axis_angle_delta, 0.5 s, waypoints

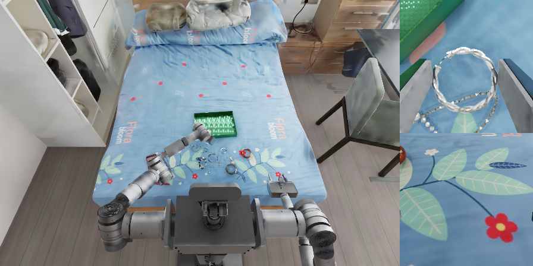R 365 -424 73, 92 -1 -38, -2 -100 -1, 80. L 639 4 72, 28 -19 -94, -64 -77 -3, 40. Camera -186 30 1382, 56 2 -83, -1 -100 -2

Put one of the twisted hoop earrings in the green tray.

right position: 0.1 -0.2 0.0; rotation: -0.71 -0.58 -0.40 0.1
left position: 3.3 0.3 2.3; rotation: -0.54 -0.71 0.46 5.0; gripper: 2.9
